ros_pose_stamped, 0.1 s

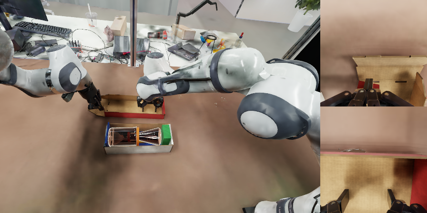R 557 -81 10, -3 -1 -100, -3 -100 1, 67. L 543 177 42, -1 -28 -96, 100 -6 1, 1. Camera 3 2 717, 63 -16 -76, -9 -99 13
right_pose: {position: {x: 0.5573, y: -0.0807, z: 0.0097}, orientation: {x: 1.000, y: -0.013, z: -0.016, w: 0.004}}
right_gripper: {position: 0.0673}
left_pose: {position: {x: 0.5431, y: 0.1768, z: 0.0425}, orientation: {x: 0.722, y: 0.677, z: -0.100, w: 0.102}}
left_gripper: {position: 0.0014}

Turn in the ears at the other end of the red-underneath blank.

right_pose: {position: {x: 0.5672, y: -0.0758, z: -0.0184}, orientation: {x: 1.000, y: -0.017, z: -0.003, w: 0.004}}
right_gripper: {position: 0.0678}
left_pose: {position: {x: 0.5420, y: 0.1903, z: 0.0716}, orientation: {x: 0.720, y: 0.682, z: -0.093, w: 0.089}}
left_gripper: {position: 0.0016}
